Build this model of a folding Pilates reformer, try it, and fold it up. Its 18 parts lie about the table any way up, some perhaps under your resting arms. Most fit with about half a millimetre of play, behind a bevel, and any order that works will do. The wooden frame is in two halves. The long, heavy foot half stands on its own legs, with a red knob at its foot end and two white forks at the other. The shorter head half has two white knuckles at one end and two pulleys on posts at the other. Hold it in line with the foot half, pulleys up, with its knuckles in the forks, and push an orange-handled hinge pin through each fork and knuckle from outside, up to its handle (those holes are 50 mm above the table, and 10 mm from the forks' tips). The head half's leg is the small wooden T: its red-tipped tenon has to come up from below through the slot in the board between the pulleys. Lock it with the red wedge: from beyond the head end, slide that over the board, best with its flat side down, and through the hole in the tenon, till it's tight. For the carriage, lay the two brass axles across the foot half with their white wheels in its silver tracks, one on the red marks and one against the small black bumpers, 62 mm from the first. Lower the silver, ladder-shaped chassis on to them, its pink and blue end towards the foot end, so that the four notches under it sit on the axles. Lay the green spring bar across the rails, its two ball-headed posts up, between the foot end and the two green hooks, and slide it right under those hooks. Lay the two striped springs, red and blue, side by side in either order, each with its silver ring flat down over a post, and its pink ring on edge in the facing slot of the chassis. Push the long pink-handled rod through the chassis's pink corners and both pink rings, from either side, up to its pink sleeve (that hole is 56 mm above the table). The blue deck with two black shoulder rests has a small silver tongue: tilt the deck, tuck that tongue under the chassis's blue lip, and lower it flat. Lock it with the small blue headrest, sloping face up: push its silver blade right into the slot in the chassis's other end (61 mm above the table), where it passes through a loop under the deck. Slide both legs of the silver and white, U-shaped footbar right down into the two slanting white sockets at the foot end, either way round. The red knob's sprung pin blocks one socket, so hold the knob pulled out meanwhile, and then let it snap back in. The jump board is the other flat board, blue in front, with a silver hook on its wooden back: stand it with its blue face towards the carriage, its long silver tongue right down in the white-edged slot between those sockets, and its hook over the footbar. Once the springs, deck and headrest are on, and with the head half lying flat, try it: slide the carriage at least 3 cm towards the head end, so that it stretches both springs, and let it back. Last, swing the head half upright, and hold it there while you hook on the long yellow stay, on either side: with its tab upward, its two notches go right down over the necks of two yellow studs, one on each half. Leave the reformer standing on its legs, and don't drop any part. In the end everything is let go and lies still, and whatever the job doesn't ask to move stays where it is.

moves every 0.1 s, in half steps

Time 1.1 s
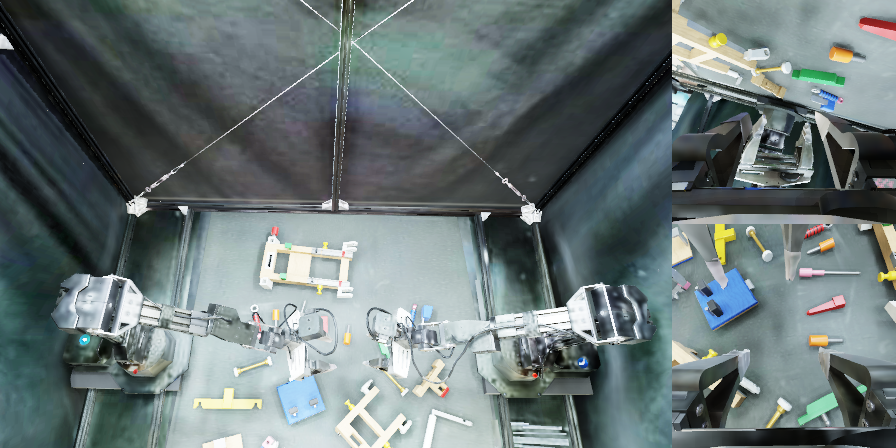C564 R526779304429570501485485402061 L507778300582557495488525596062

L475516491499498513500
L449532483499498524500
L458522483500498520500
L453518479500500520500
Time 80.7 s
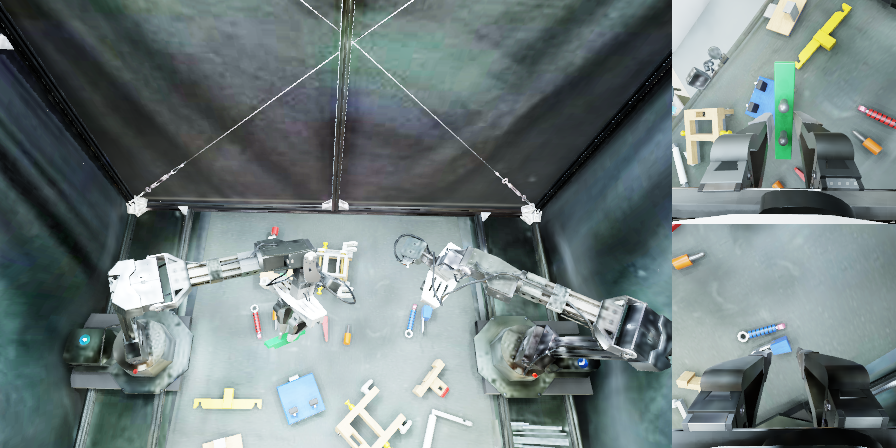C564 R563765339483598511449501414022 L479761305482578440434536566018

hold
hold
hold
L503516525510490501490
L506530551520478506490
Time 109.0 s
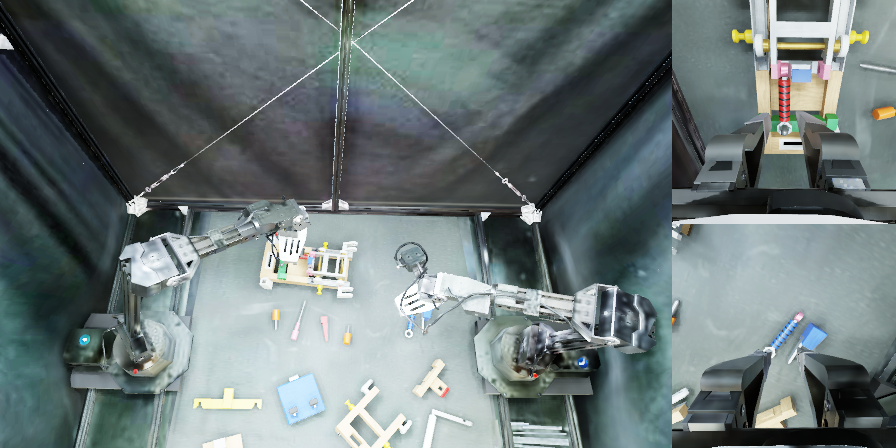C564 R559779331496599515407502464022 L482785369496600501491501400023

R501540479504540496500 L503498497
R501538479506538497500
R504538479507538496500
R504538479508538497500
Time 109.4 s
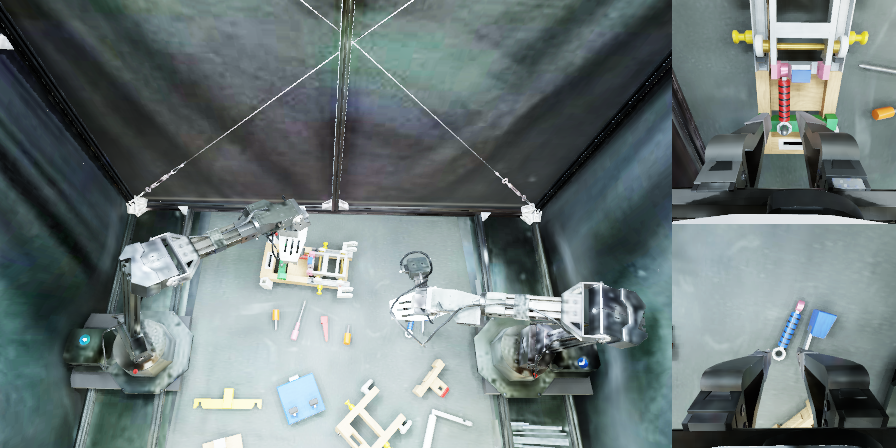C564 R558785327501598518401503490022 L482785369496600501491500400023

R506538477508538500500
R506538477510538501500
R506538477510538501500
R507536482510532499500
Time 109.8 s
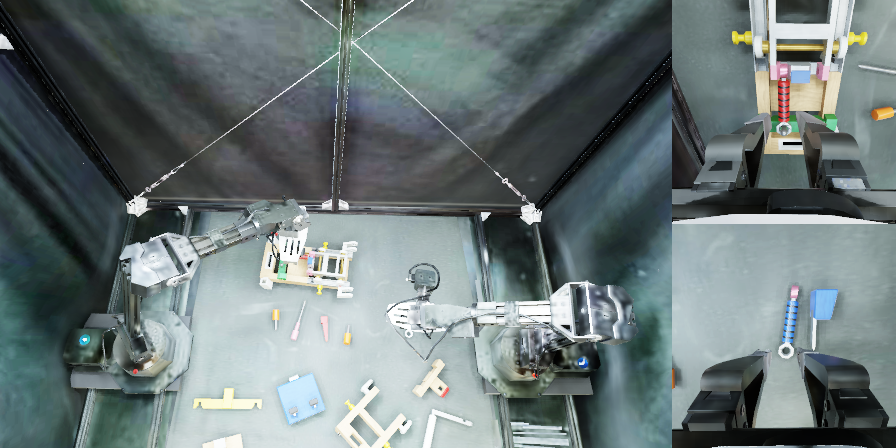C564 R558791323505597523401501516022 L482785369496600501491501400023

R508534486508526500500
R510528490507520499500
R511526497504510499500
R511522500
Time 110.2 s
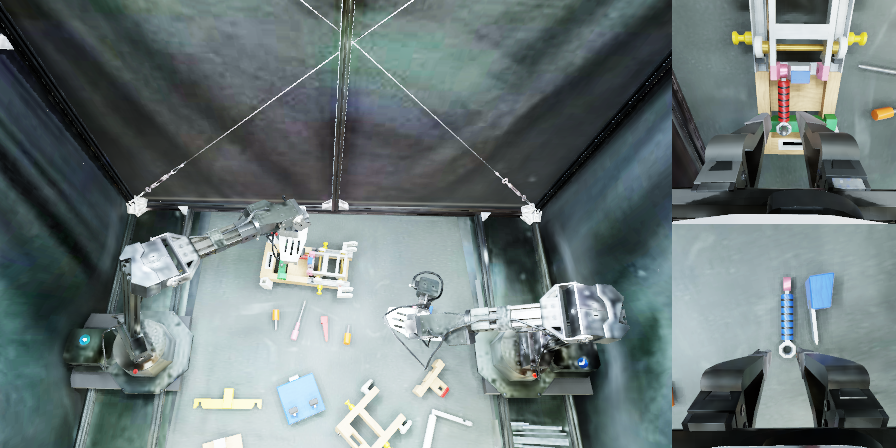C564 R558795322507597525404500527022 L482785369496600501491501400023

R511522503
R511522503
R511520506
R511516506
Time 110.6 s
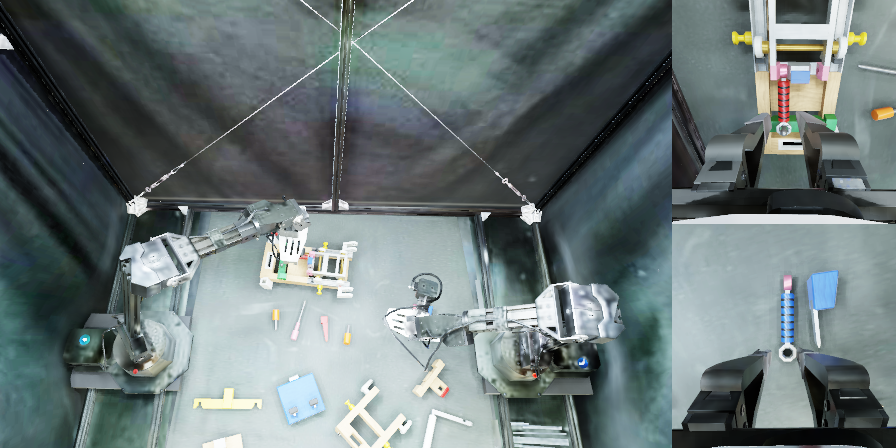C564 R558798322506597525404499527022 L482785369496600501491501400023

R511512506
R511508506
R511504506
R513504504
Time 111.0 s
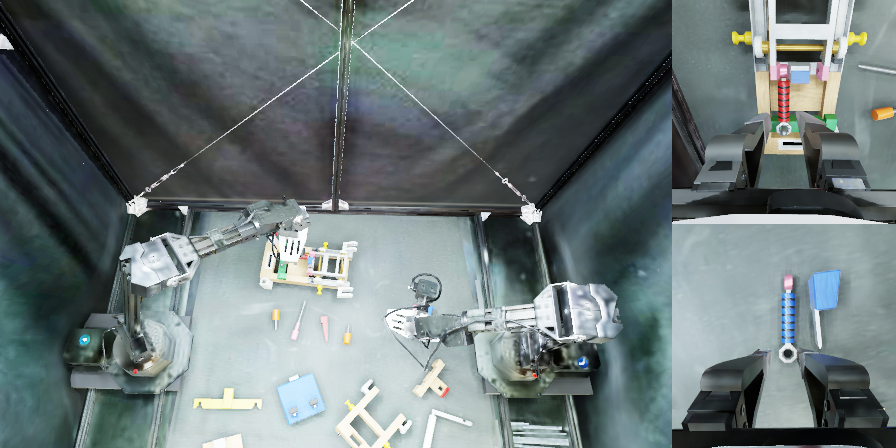C564 R558799322506597525404500526022 L482785369496600501491501400023

R513504504
R508504503
R506502503
hold
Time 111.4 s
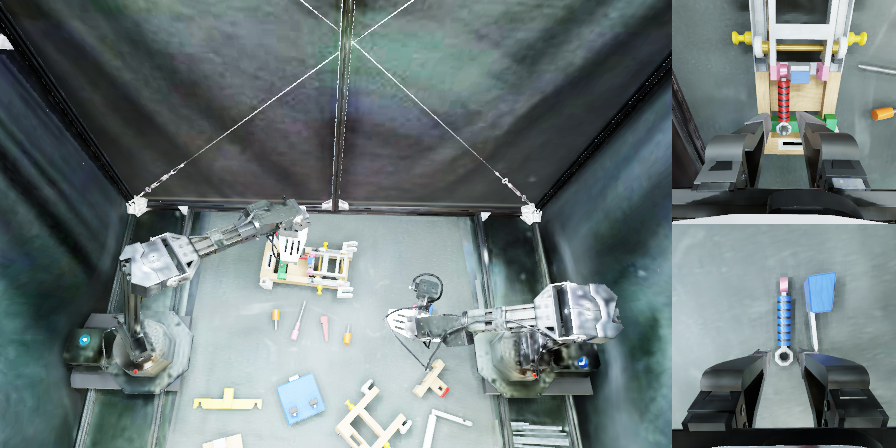C564 R559800322507596525404500527022 L482785369496600501491501400023

hold
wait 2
R501518504500502500500
R506536508
R501540510
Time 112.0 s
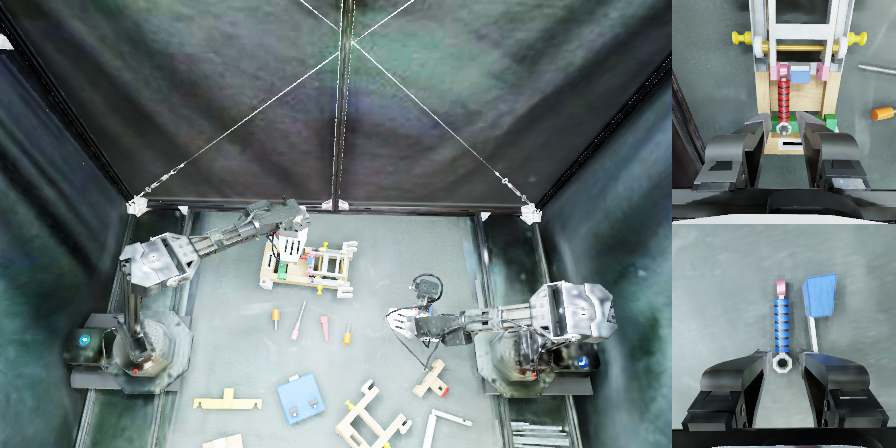C564 R560803323508596525404501528022 L482785369496600501491501400023

R500534508
R500524506
R501516504
R501508501
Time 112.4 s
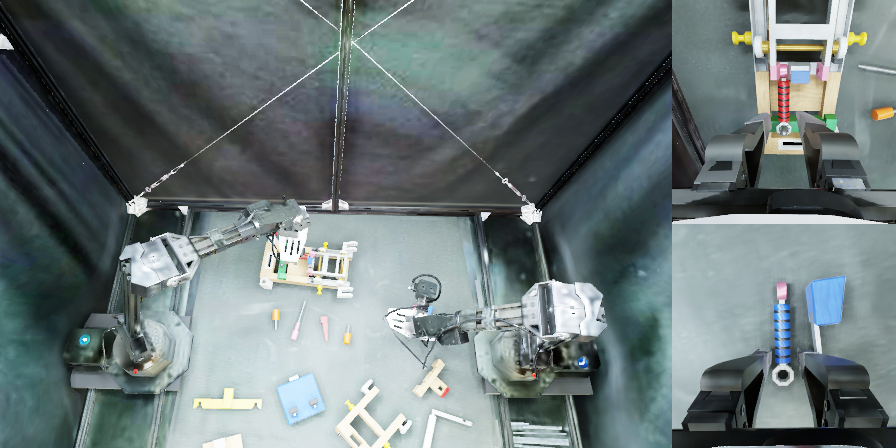C564 R560807324508596526404500528022 L482785369496600501491501400023

R500504500
hold
hold
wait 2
R500500500500502500484
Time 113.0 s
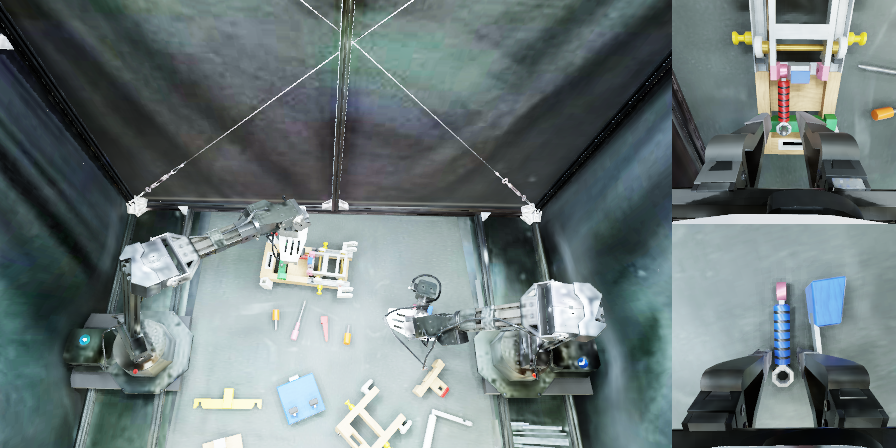C564 R560807324508596526404501528018 L482785369496600501491501400023

R500500500500502500484
R500500500500500500492
R499502499501500501493
R499500499501500501493
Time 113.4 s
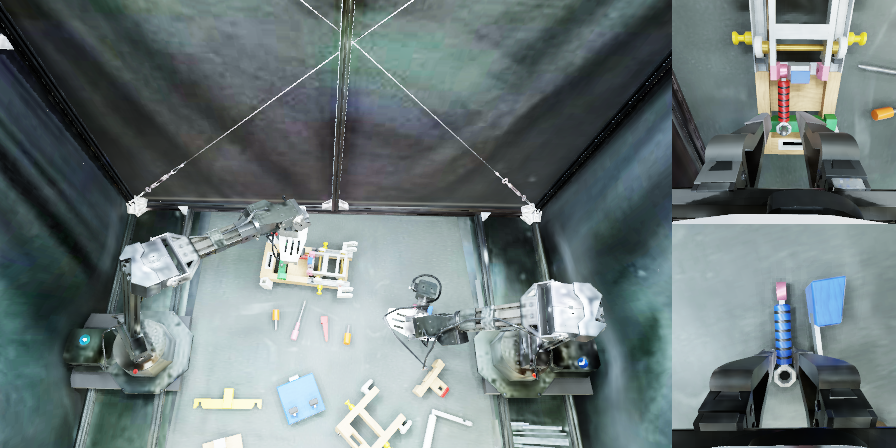C564 R560807325508596526404500529013 L482785369496600501491501400023

R501502499501500499493
hold
hold
R501492499
R499484499
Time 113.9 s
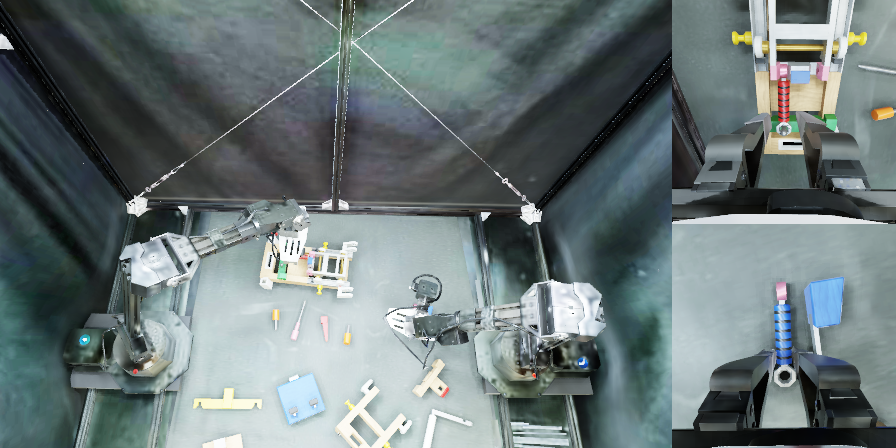C564 R560807325509596526404501529013 L482785369496600501491501400023

R499470499
R493454499
R489446497
R486444500
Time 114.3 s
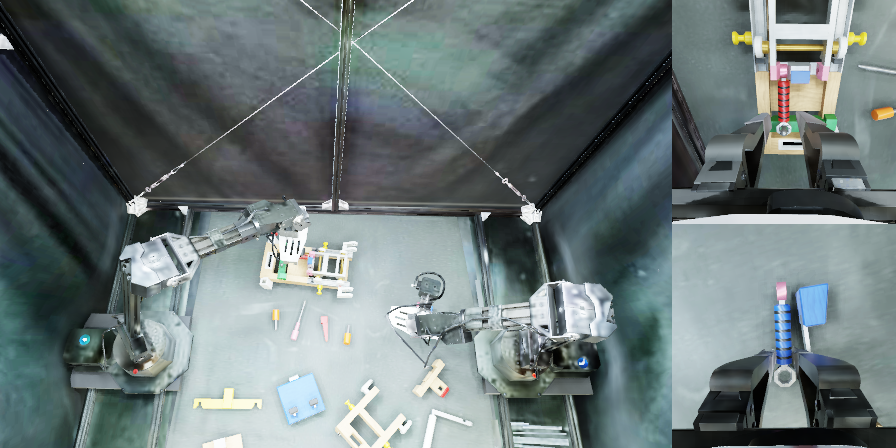C564 R561801325510596526405502530013 L482785369496600501491501400023

R489460500
R487476499
R487486499
R487488499
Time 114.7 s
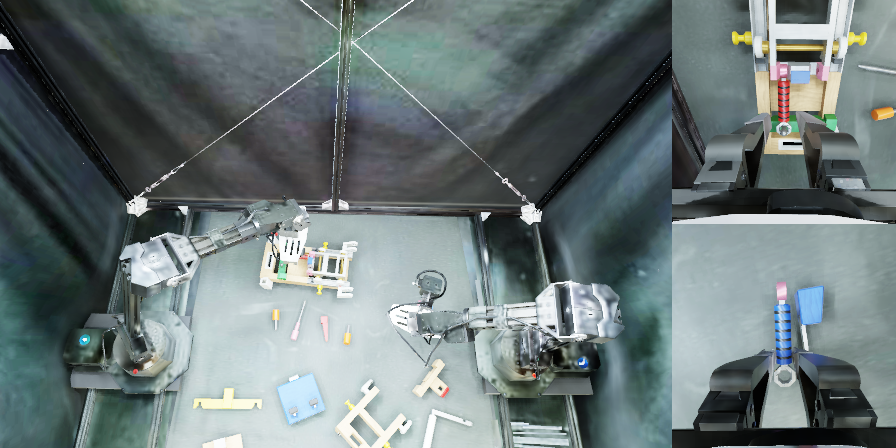C564 R561799325510596526405502530013 L482785369496600501491501400023

R489488500
R489488500
R492492500
R493496499
